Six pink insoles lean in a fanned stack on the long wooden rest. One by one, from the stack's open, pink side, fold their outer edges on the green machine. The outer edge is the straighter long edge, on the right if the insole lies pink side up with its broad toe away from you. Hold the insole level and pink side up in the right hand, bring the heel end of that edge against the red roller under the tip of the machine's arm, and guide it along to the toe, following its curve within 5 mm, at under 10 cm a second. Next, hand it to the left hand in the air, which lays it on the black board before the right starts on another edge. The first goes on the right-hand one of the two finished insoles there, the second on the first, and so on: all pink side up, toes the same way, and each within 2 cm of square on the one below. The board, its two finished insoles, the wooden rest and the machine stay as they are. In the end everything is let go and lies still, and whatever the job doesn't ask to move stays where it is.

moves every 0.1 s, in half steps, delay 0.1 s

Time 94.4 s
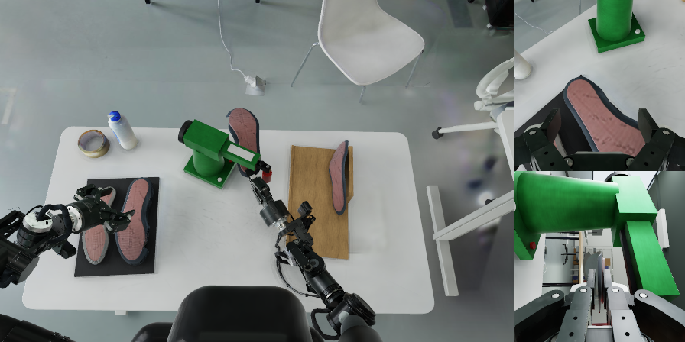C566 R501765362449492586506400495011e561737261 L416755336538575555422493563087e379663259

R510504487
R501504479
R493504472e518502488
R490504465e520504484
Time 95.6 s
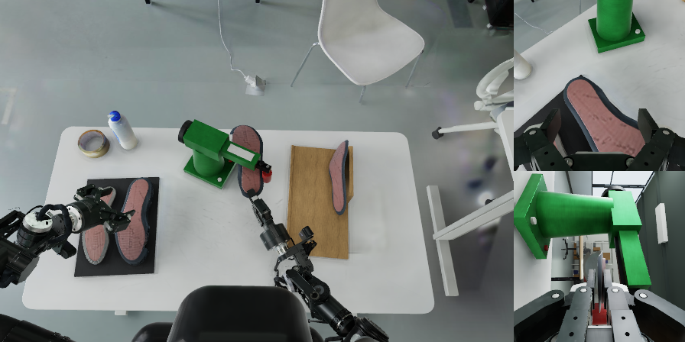C566 R502766345453492588507400495011e568741248 L416755336538575555422493563087e379663259

R508506465498502501490
R508506465
R506506467
R505506465
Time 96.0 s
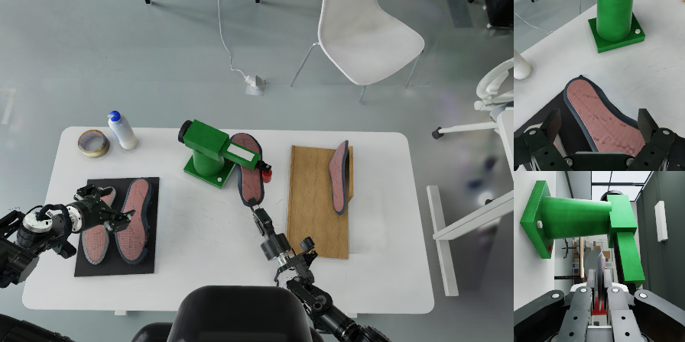C566 R503766339454492588508400495011e571741243 L416755336538575555422493563087e379663259

R505506465
R505506465
R505506465
R505506465
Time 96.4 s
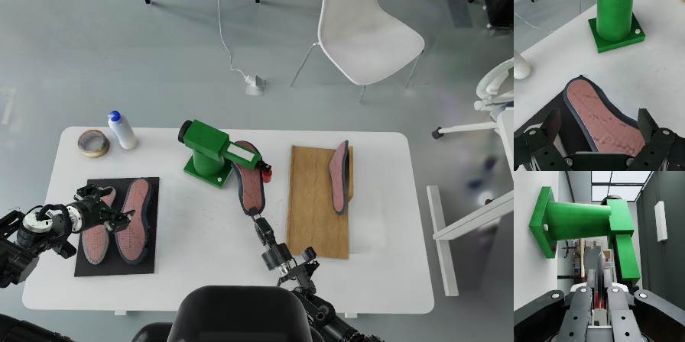C566 R504767332454492588508400495011e573741238 L416755336538575555422493563087e379663259

R505506465
R505504465
R505502465498498501490
R505498465
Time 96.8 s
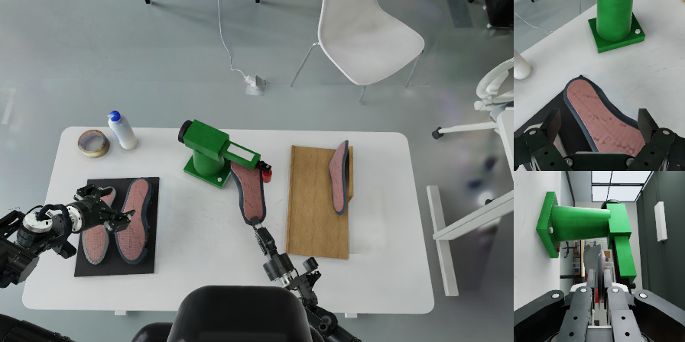C566 R505767325454492588508400495011e575740233 L416755336538575555422493563087e379663259

R505498465
R506496467
R509494467e507494464
R512492467e508494462
